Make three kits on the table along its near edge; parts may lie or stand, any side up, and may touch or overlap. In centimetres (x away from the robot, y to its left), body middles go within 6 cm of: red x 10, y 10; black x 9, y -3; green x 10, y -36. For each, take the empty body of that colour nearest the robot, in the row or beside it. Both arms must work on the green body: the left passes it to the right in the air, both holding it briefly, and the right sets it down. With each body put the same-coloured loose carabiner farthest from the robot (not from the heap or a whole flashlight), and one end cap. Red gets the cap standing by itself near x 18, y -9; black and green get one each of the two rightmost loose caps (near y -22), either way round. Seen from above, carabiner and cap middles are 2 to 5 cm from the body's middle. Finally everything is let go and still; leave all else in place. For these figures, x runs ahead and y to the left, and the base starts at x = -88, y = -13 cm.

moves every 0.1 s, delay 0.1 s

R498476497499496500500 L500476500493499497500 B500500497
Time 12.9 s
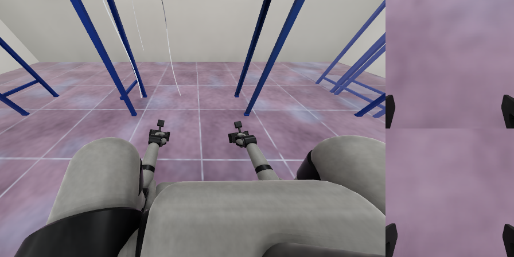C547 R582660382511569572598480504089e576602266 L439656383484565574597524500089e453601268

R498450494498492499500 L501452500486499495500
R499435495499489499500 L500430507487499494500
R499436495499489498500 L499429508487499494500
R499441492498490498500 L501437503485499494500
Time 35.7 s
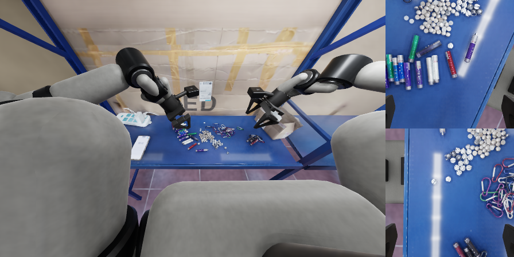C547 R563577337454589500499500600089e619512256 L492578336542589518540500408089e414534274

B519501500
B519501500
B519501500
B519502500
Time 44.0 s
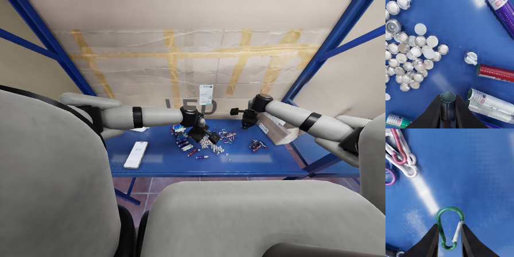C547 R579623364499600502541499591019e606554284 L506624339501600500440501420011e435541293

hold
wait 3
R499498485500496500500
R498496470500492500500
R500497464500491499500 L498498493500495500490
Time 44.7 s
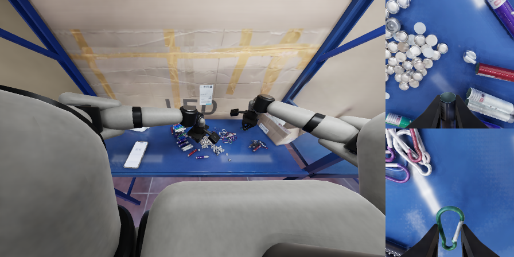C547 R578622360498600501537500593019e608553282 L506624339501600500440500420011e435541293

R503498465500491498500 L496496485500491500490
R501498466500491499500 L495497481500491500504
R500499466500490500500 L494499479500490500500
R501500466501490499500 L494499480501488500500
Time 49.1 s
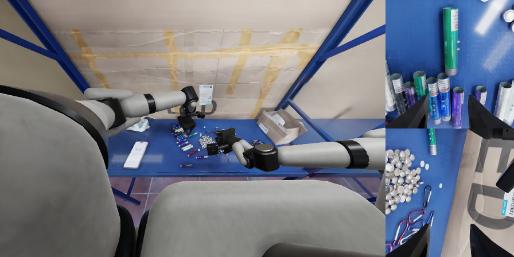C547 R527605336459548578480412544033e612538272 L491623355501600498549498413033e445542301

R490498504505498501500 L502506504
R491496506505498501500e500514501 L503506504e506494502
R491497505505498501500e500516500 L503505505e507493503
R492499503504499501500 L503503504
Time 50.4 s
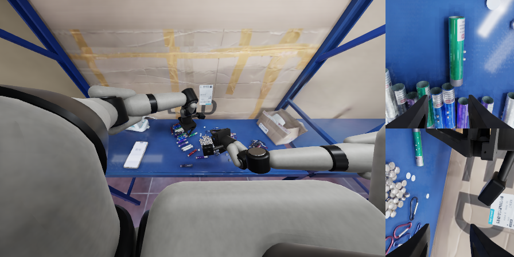C547 R523605338456540580481408535033e611545274 L492626356501600499549499413033e447542301

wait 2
L505503500500499500500
L511506499500498500500
L510505497
L505506497499498500500
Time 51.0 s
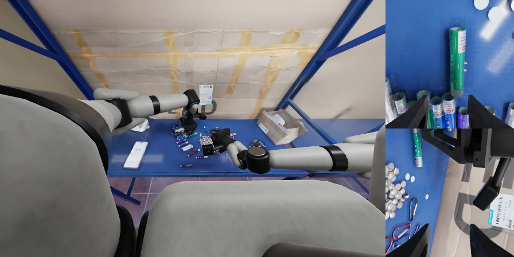C547 R522605338455540580481408535033e611545274 L495628356501600501549500413033e449544302

L501507498499497500500
L501507497e505498502
L501506497e505495502
L501504501
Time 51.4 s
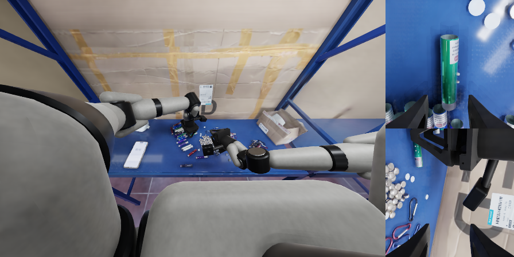C547 R522605338455540580481408535033e611545274 L495632355500600499551499414033e450546302

L502503502
L502504500
L501504500
L500504499500500500474
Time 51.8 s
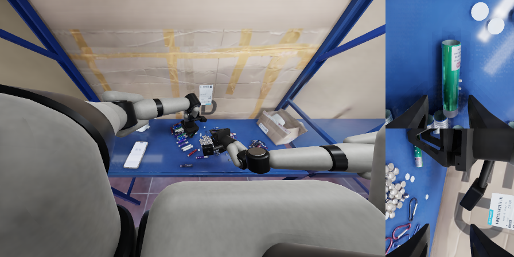C547 R522605338455540580481408535033e611545274 L495633356500600500552499414033e451545303

L500501499500500500474e502496501
L500500499500500500486e502495501
L501500498
L501499499
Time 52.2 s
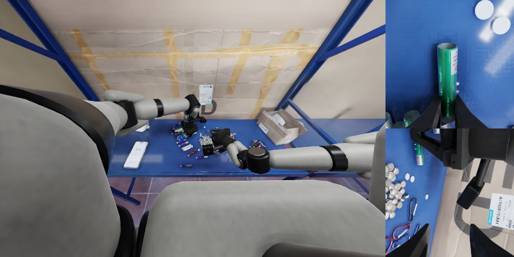C547 R522605338455540580481408535033e611545274 L494634356500600500551501414011e451545303

L502499498
hold
hold
L500499499499500500504
hold
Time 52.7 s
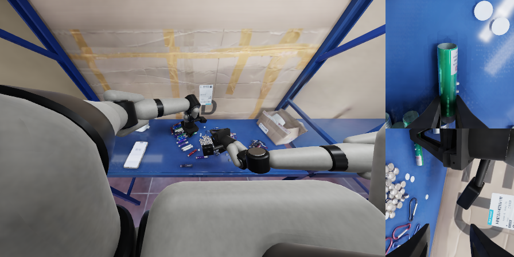C547 R522605338455540580481408535033e611545274 L495634356500600500552500414011e451545303

L501500499499500500490
L501486499498500499490
L501472498497500498504
R499500501 L505463497493500496500
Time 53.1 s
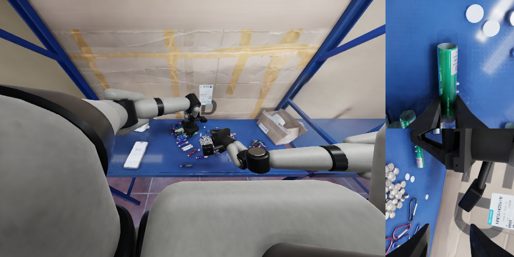C547 R522605338455540580481408535033e611545274 L497629355503600498550497414011e452542303

R499500503500499499500 L505464493489499495500
R499500503 L504472495491498496490
R499501503e503505496 L508480491492499496490
R499501503499499500500e503506495 L511485488491499496504e509483501
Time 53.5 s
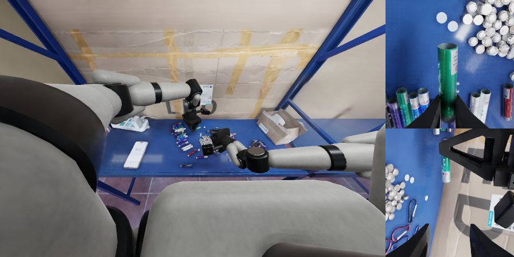C547 R522604340455538581480408533033e610546274 L500618353510598485550482415011e453533303

R499503499 L514487487492500496500e511484501
R501503498 L513486494495500497500
R501502498498499499500 L509490497497500498490
R501502499 L506494496497500498490
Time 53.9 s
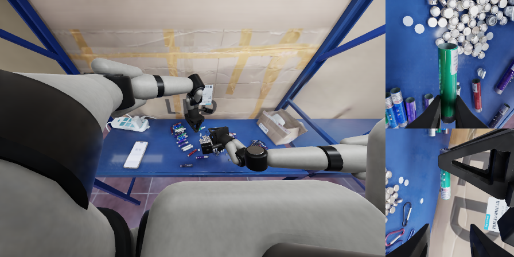C547 R520605340453538579481408533033e611548274 L505614349515596477549472417011e456529304

R503502500 L506495495496500498504
R503502500 L506494496496500498500
R503501501e503503496 L505494496497500498500
R503502501e503503495 L504495496498500499490
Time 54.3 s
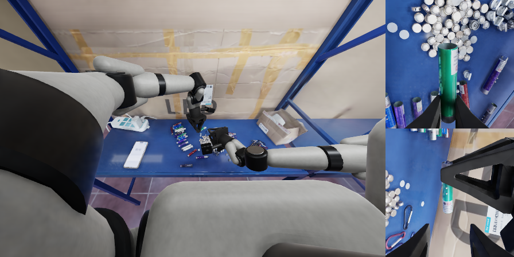C547 R521605341453538579480408533033e611548274 L508612347517594472548467419011e457528304

R502503498 L504495496497499499490e506490499
R500502497 L505495496497500499504e508489499
R500501498 L504495500
L503496501
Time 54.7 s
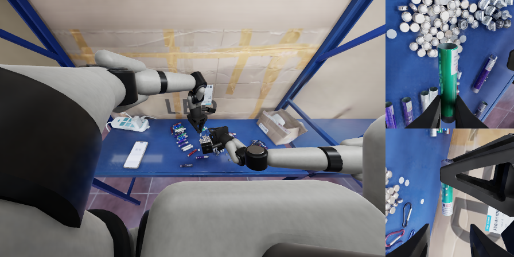C547 R521605341453539579480408533033e611549273 L509611345518593469548464420011e459526304

L500499501500500500490
hold
L499499501500500500504
hold
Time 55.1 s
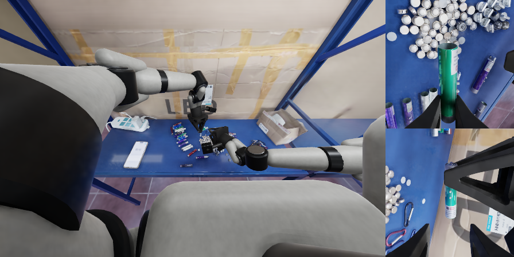C547 R521605341453540579480408534033e611548273 L509611345518593469548464420011e459526304

hold
L500499501500500499490
hold
L499499500500499500504
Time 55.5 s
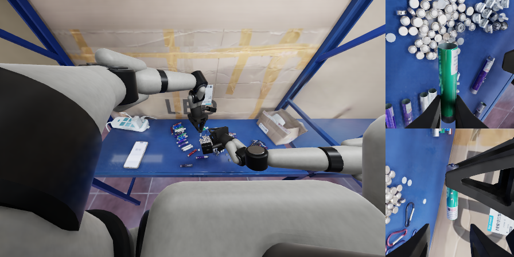C547 R521605341453540579480408534033e611549273 L510611345519593469548463420011e459526304

hold
hold
R496503508 L500500500500500500490
R492506516 L499500500
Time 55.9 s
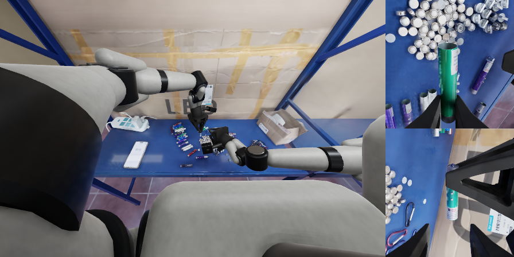C547 R521606341453540579480408534033e611549274 L510611345519593469548463420011e459526304

R492505517 L500499500500500500504
R491504512
R492505510
R494504510 L499499501500500500490
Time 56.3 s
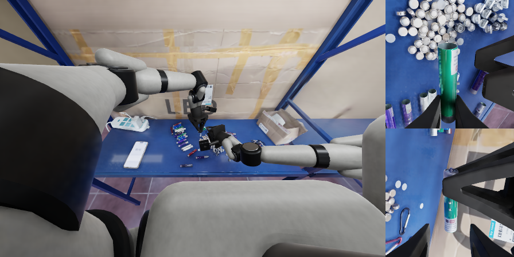C547 R519608346453540579479408534033e609552276 L510611345519593469548463420011e459526304

R494503508
R496503508e498510501 L500499500500500500504
R495503507e498510500
R495503506
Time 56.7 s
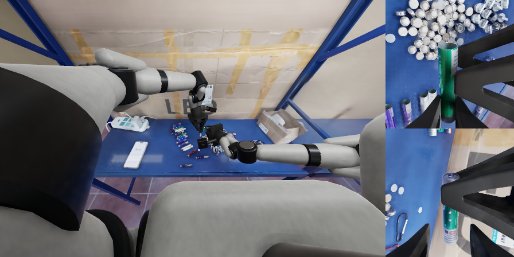C547 R517609349454540579480408535033e608555277 L510611345519593469548463420011e459526304

R494503506 L500500500500500500490
R497500507
R498499504501499501474 L500500500500500500504
R499499502501499500474
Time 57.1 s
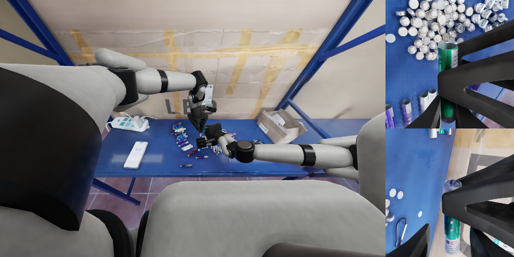C547 R516610351453540578480408535027e607557278 L510611345519593469548463420011e459526304

R501500503501500500487
R501500503 L500499500500500500490
R501500503
R502500502 L500499500500500500504
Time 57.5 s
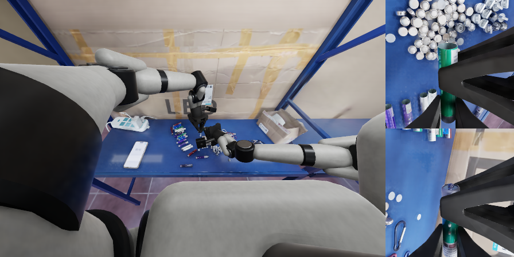C547 R515610351452540578480408534011e607557278 L510611345519593469548463420011e459526304

R502500502500501500504
R502500502
L500500500500500500490
hold
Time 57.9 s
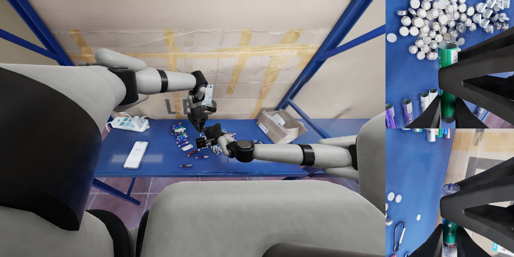C547 R515610351452540578480408534011e607557278 L509611345519593469548464420011e459526304

L500499500500500500520
L500499499500500500520
L500499500500500500516
R497497498
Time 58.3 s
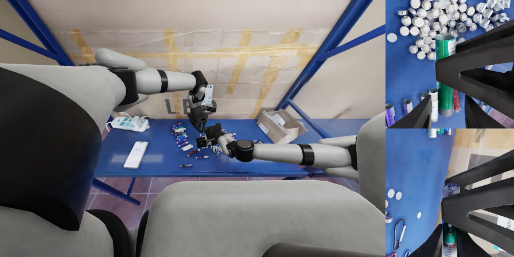C547 R516611352453540579480408534011e607557278 L509611345519593469548464420029e459526304

R497497498
R498499498
R499499498
R499498499 L499497501
R499498499 L499494502
R507494488499500499500 L498485504
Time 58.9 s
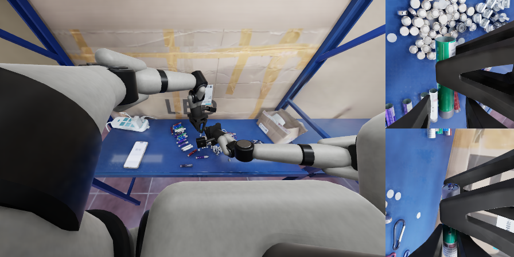C547 R516610351452540579480408534011e608556277 L510610345519593469548463420029e459525303

R516490477 L496479507
R527496474492503497500 L492489501503499502505
R535501480487507495500 L490502491505498504505
R524501488490505496500 L492506489502498503500
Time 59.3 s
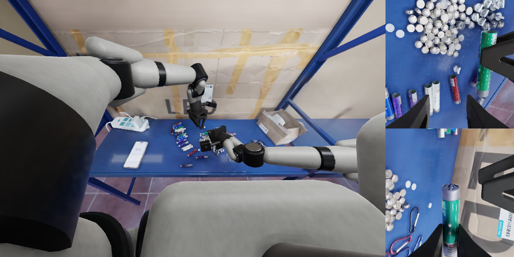C547 R522608343455546576480411542011e611551273 L508605346518594472548467419031e458522302

R525505488490504496500 L490509486504496503500e486500495
R531509485486505495500 L486512480507495505500e479501492
R525506489489504496500 L488511482505497504500
R523505488490503496500e502472492 L487512485506497504500
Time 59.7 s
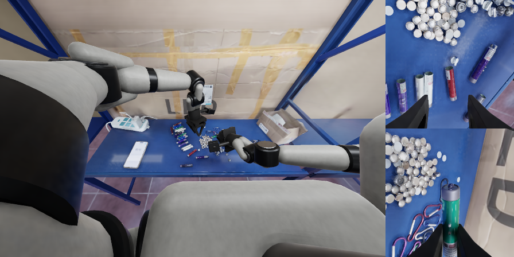C547 R534610338465561571479421558011e615540267 L505610338514597479554475420032e451523300

R527507483486504496500e501467490 L486515480508496505500
R524502492491504496500 L490512481504497504500
R527502494491504496500 L489512484505496504500
R530507485487505496500 L488515483509496505500e495488491
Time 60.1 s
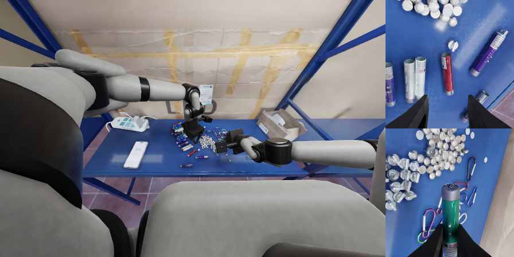C547 R541612333470572562479431569011e616532264 L501615332508599487558485420032e446524298

R525505488490504496500 L489512482505497504500e500484493
R524503490490504496500e497477491 L491509490506497504500
R526506484486505497500e496475489 L493512493510496504500
R524502493491503496500 L492514486505498504500
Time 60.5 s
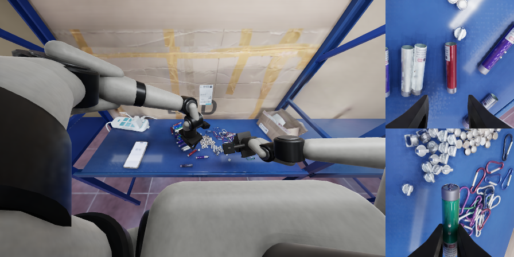C547 R551616326478584550482446582011e616525259 L497621326503600497563496423032e445521295

R525501493491503496500 L498509495
R531507485486505496500 L506505505
R527506489490505497500 L501507501e514492502
R527504491491505496500 L499505499e516487501
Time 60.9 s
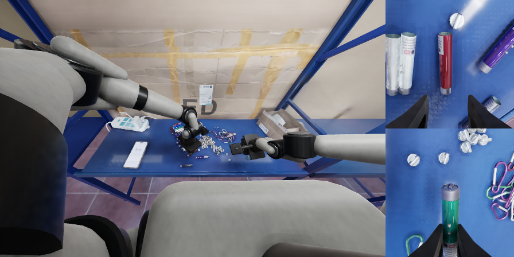C547 R560618321484592537484461591011e615519255 L495626322500600500564500424032e448518295

R529505487487505496500 L504497502
R526503491490504497500e496488494 L506496504
R527503491490505496500e496489495 L503499501e513488500
R527504487487504496500 L503500500e517485499
